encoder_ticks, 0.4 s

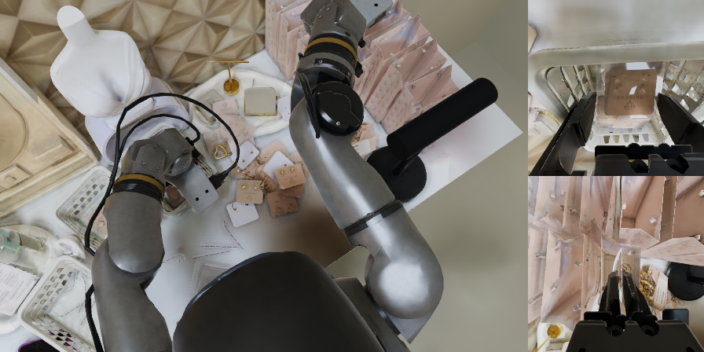R joints -104 -24 -123 44 -65 43 -51, 339 -353 148, 3 -46 -89, -99 -10 2, 5. L joints -92 6 -108 65 6 -39 -58, 356 5 37, 19 6 -98, -17 98 3, 67. Camera 49 6 743, 29 -18 -94, -54 -84 0
870,1776,648,2549,1313,2533,1462,5,999,2120,823,2793,2122,1603,1390,67

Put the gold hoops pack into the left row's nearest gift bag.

870,1776,646,2546,1315,2533,1464,0,1005,2118,819,2795,2127,1606,1389,68
